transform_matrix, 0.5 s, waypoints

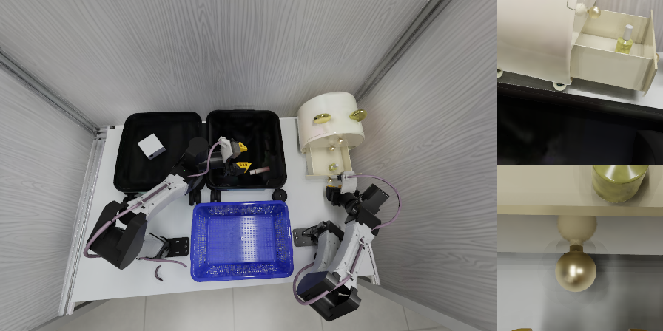R 183 -389 76, 62 -1 -78, 0 -100 1, 36. L 300 -32 184, 14 -96 -22, -98 -17 12, 55. Camera 58 1 881, 29 -5 -96, -7 -100 4
right matrix: 0.783 0.000 0.623 0.183 0.006 -1.000 -0.008 -0.389 0.623 0.010 -0.783 0.076; gripper: 0.036
left matrix: 0.150 -0.978 0.144 0.300 -0.198 -0.172 -0.965 -0.032 0.969 0.116 -0.219 0.184; gripper: 0.055

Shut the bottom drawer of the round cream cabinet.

right matrix: 0.777 -0.014 0.629 0.182 -0.007 -1.000 -0.015 -0.390 0.629 0.007 -0.777 0.074; gripper: 0.037
left matrix: 0.150 -0.978 0.144 0.300 -0.198 -0.172 -0.965 -0.032 0.969 0.116 -0.220 0.184; gripper: 0.056
